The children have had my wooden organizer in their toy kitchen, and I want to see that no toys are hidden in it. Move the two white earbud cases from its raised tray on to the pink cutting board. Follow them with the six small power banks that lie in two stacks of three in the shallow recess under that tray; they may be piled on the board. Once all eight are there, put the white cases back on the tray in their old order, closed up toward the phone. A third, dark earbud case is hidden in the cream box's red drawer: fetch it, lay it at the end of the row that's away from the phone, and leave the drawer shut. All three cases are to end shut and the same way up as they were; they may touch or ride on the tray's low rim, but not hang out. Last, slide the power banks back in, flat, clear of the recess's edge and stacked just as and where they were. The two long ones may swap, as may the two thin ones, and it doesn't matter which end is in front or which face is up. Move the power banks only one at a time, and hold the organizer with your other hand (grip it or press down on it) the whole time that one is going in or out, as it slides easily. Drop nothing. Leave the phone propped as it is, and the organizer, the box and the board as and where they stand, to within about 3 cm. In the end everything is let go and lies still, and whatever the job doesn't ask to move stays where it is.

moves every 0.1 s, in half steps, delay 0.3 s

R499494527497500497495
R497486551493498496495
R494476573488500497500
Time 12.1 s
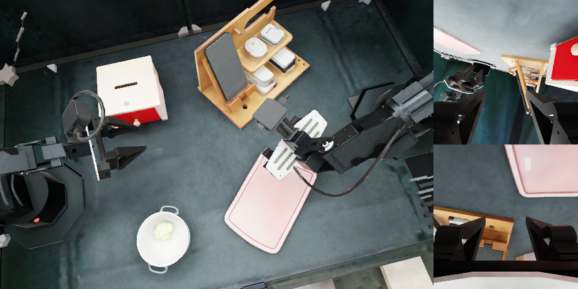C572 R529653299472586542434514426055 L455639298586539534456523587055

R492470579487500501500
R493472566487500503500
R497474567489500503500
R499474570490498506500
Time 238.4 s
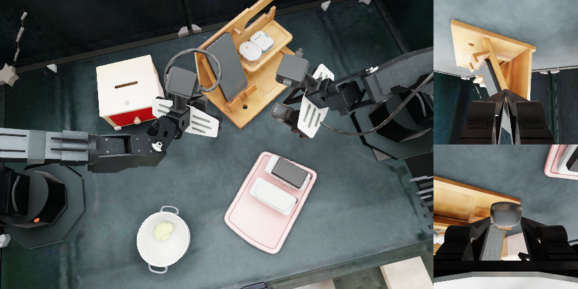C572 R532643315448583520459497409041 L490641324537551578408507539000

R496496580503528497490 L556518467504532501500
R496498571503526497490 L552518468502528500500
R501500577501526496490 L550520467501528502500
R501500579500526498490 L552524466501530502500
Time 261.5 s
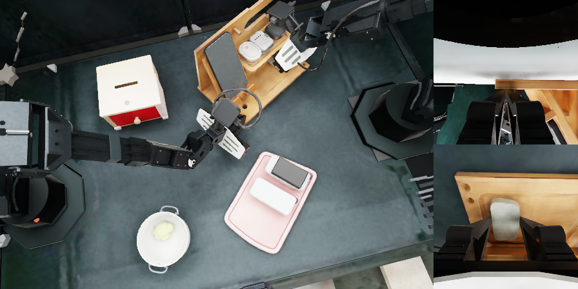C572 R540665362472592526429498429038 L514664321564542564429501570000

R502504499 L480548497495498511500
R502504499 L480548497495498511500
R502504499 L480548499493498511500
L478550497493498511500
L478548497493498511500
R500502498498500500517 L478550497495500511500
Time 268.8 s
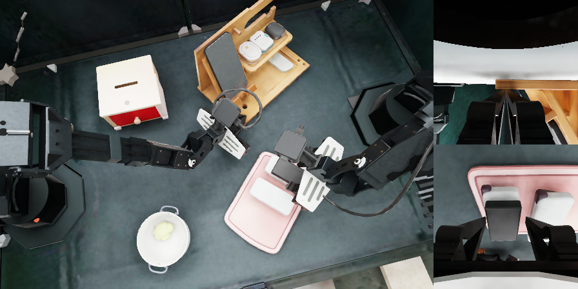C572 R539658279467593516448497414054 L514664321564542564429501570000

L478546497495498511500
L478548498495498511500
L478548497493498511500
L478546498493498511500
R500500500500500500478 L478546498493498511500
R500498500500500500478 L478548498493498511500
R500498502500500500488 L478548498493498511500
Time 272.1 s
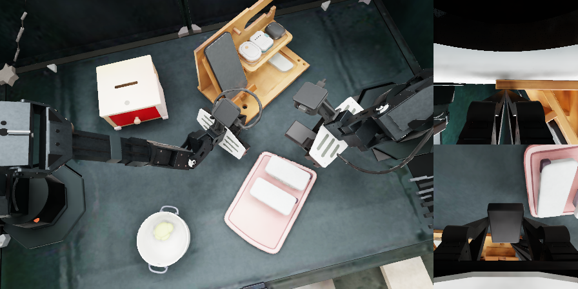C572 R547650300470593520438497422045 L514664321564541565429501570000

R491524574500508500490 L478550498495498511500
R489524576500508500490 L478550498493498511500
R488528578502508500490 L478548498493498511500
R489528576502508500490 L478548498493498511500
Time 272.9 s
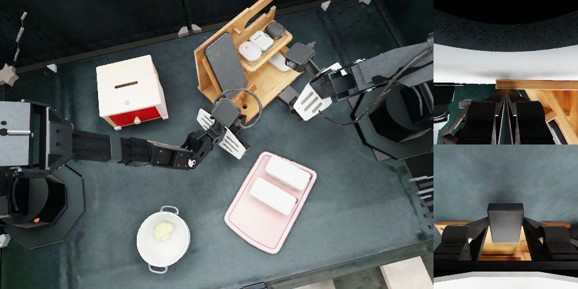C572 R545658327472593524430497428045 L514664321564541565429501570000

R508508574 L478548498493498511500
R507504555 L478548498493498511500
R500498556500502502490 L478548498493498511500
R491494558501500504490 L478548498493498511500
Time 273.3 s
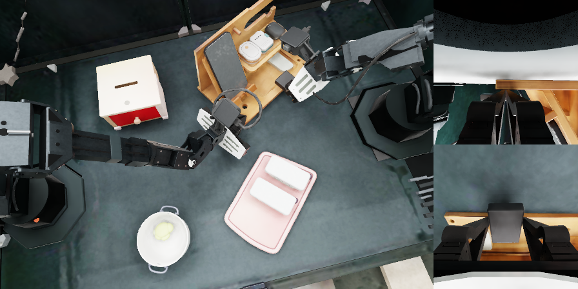C572 R545660340473593525429499429045 L514664321564541565429501570000

R490492555500502506490 L478548498493498511500
R480490553501502504490 L478548498493498511500
R474494545 L478548498493498511500
R473494543 L478548498493498511500
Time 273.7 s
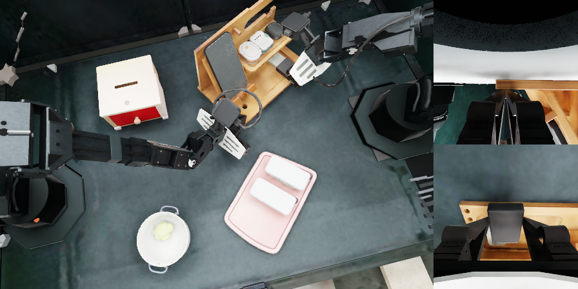C572 R547660350473593526429499430045 L514664321564541565429501570000

R475500535 L478548498493498511500
R476502529 L478546498493498511500
R477504525500502502490 L478546498493498511500
R480502522 L478548498493498511500
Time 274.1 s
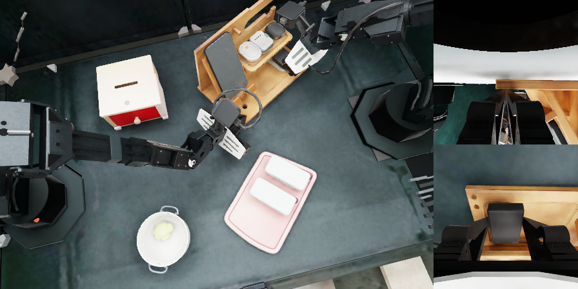C572 R544660357473593526429499430045 L514664321564541565429501570000

R483498516 L478548498493498511500
R487500511 L478548498493498511500
R487502509 L478548498493498511500
R487506509 L478548498493498511500
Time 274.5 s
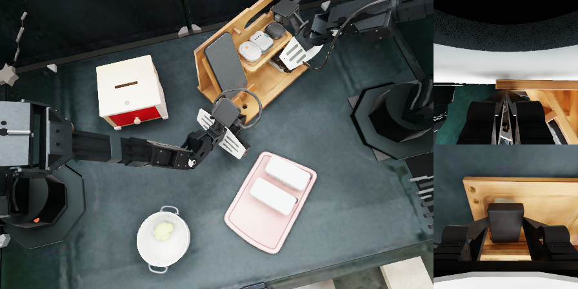C572 R542662360474593526428499430045 L514664321564541565429501570000

R489508510 L478548498493498511500
R492506508 L478548498493498511500
R494500507 L478548498493498511500
R495500505 L478548497493498511500
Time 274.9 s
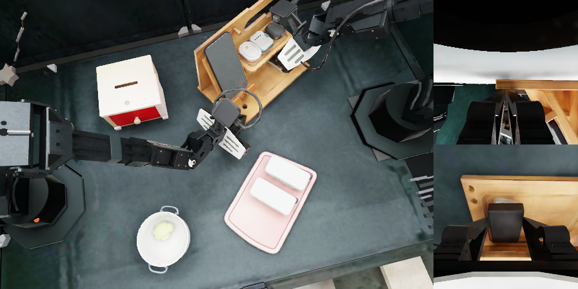C572 R541663360474593526429499430045 L514664321564541565429501570000

R495500505 L478548498493498511500
R497500505 L478546498493498511500
R497500505 L478546498493498511500
R497500503 L478546498493498511500
R497500503 L478548498493498511500
L478550498493498511500
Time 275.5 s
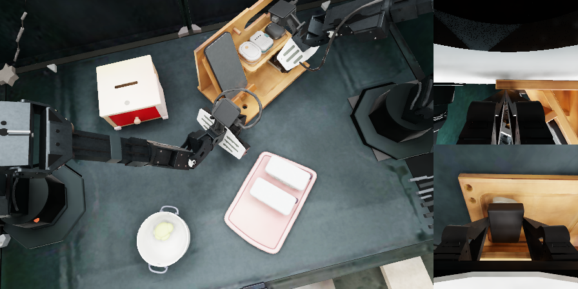C572 R540663361473593526429499430045 L514664321564541565429501570000

L478550498493498511500
R500500502500500500514 L478548498493498511500
R500500502500500500511 L478546498495498511500
R508478492500500500508 L478546497493500511500
R515456481 L478546498493498511500
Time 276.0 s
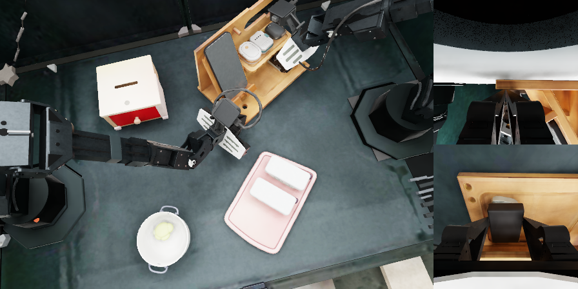C572 R540664361473593526429498430045 L514664321564541565429501570000

R518450455 L478548498493498511500
R515460432 L478550497493498511500
R515472423 L478548497493498511500
R503476424500494500500 L478548498493498511500
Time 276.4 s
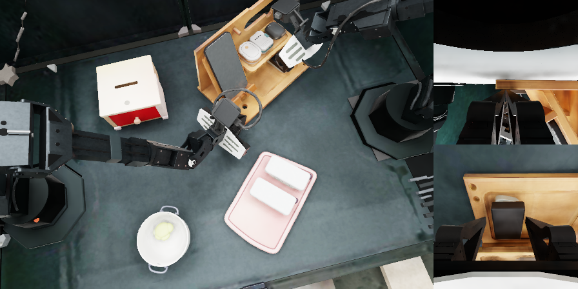C572 R542660360473593526427498432054 L514664321564541564429501570000

R491476423500494502500 L478548498493498511500
R483476419500492502500 L478548498493498511500
R487482445501494502500 L478548498493498511500
R497486446502494500500 L478548497495498511500
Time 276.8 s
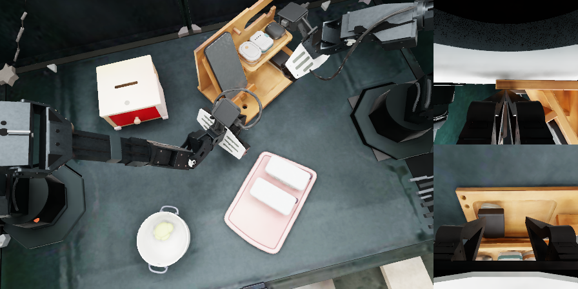C572 R543655348472593526428497431054 L514664321564541564429501570000

R508492436500494498500 L478550498493498511500
R514492419500490498500 L478548498493498511500
R520494414500490498500 L478548498495498511500
R524494415500490498500 L478548498495498511500
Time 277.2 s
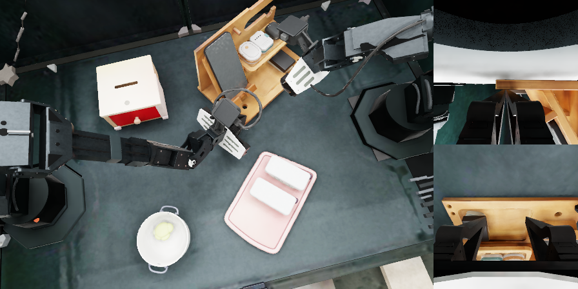C572 R541652337471593524429496430054 L514664321564541564429501570000

R525494420500490498500 L478548498493498511500
R518490422500490498500 L478548498493498511500
R510488420500492500500 L478548498493498511500
R502482418502492500500 L478550498493498511500
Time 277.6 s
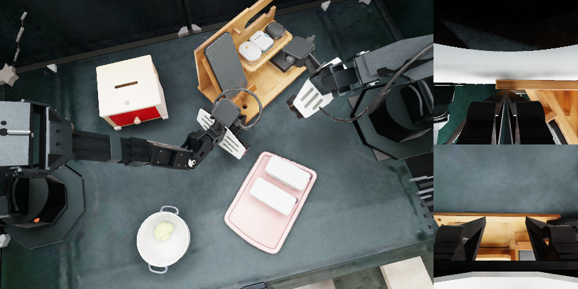C572 R544651322470593522432496427054 L514664321564541564429501570000

R500486442502492500500 L478548498493498511500
R498488444502492500500 L478550498493498511500
R494488436502494500500 L478548498495498511500
R494486420500490500500 L478550498493498511500
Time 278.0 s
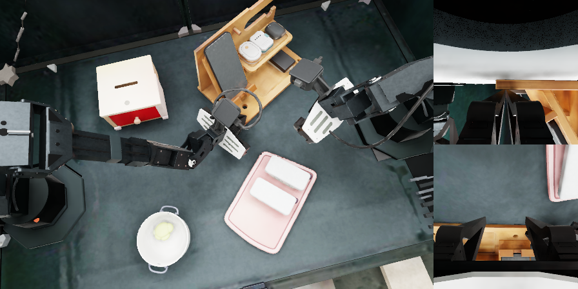C572 R545649308470593520435495424054 L514664321564541564429501570000

R490486417502488499500 L478550498493498511500
R483486419502488499500 L478550498493498511500
R483486421502490499500 L478550498493498511500
R477484422500490500500 L478550498493498511500
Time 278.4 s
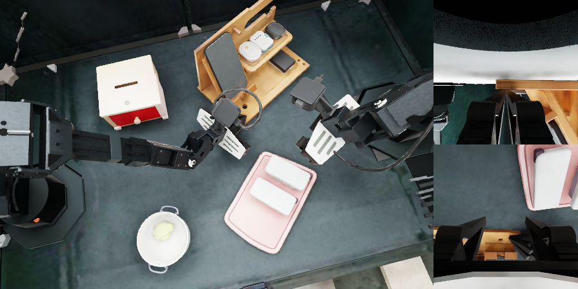C572 R544647297469593519437495422054 L514664321564541564429501570000

R473482421500490500500 L478550498493498511500
R474484425500490500500 L478548498493498511500
R477494430502490500500 L478548498493498511500
R481500437502492499500 L478548498493498511500
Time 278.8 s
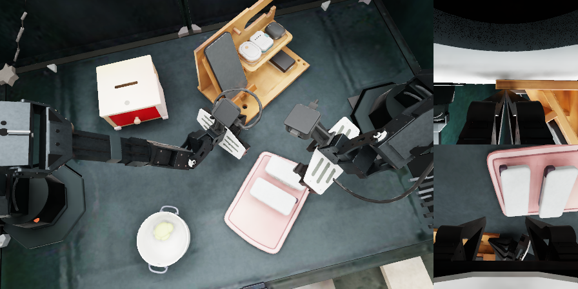C572 R541645283468593517442496419054 L514664321564541564429501570000

R485502447502492499500 L478548498493498511500
R489502456502494499500 L478548498493498511500
R493498471 L478548498493498511500
R495502478 L478548498495498511500
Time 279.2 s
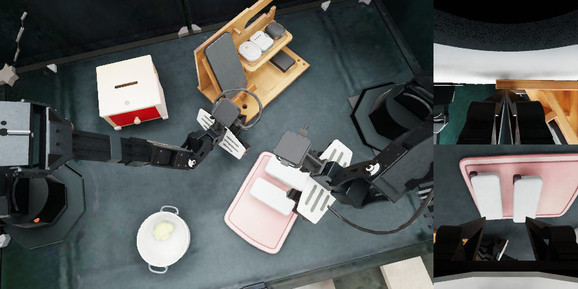C572 R536645272468593516446497416054 L514664321564541564429501570000

R496506483 L478548498495498511500
R496508484 L478548498493498511500
R497506487 L478548498493498511500
R497504489 L478546498493498511500
